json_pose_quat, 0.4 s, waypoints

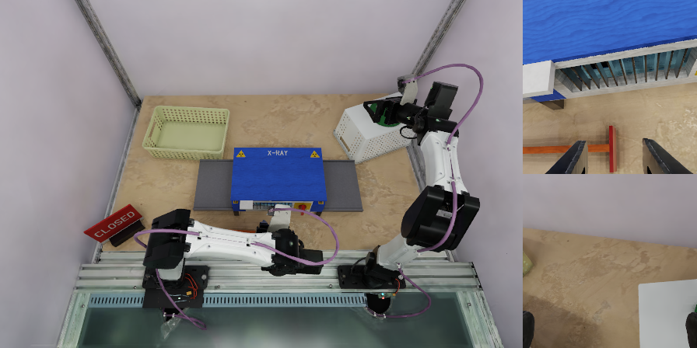R 459 -323 292, 78 50 -39, 41 -87 -28, 88. L 121 10 149, 75 9 -65, -5 -98 -19, 31. Camera -166 25 949, 50 1 -87, 0 -100 -1
{"right": {"position": [0.459, -0.323, 0.292], "rotation": [0.235, -0.826, -0.107, -0.502], "gripper": 0.088}, "left": {"position": [0.121, 0.010, 0.149], "rotation": [0.079, -0.906, 0.063, -0.410], "gripper": 0.031}}

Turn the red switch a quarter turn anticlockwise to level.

{"right": {"rotation": [0.235, -0.825, -0.107, -0.502]}, "left": {"position": [0.107, -0.084, 0.131], "rotation": [-0.002, -0.830, 0.005, -0.558], "gripper": 0.030}}
